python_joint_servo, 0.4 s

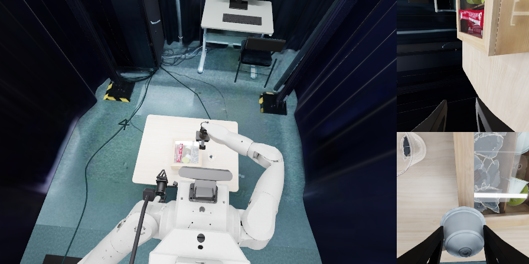R joints -65 -26 90 84 30 29 70, 572 13 144, 0 7 -100, 0 100 7, 44. L joints -48 40 -15 -125 -60 34 -13, 312 258 146, 96 3 -26, -26 0 -96, 33. Camera -16 20 1446, 45 2 -89, 7 -100 2
right.servo_j([-1.139, -0.460, 1.577, 1.464, 0.522, 0.514, 1.222])
right.gripper.move(0.044)
left.servo_j([-0.842, 0.699, -0.253, -2.176, -1.039, 0.598, -0.225])
left.gripper.move(0.033)

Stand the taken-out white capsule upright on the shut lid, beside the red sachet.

right.servo_j([-1.080, -0.429, 1.558, 1.567, 0.539, 0.399, 1.289])
right.gripper.move(0.041)
left.gripper.move(0.032)
